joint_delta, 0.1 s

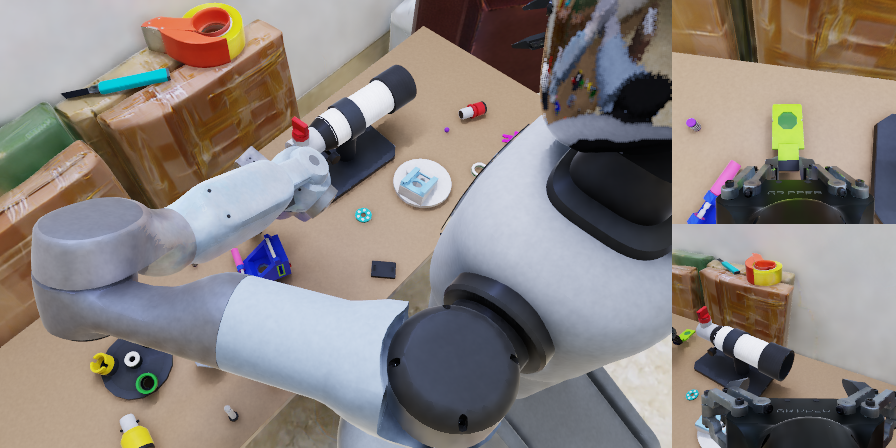R joints -132 50 110 123 54 -33 -50, 304 -436 774, 75 34 -57, 42 -91 1, 103. L joints 152 63 -89 -104 -144 -14 -62, 485 77 497, 44 6 -89, 14 -99 1, 23. Camera -15 357 1415, 36 -37 -86, -72 -70 0

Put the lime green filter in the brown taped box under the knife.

L500513508510496491498477
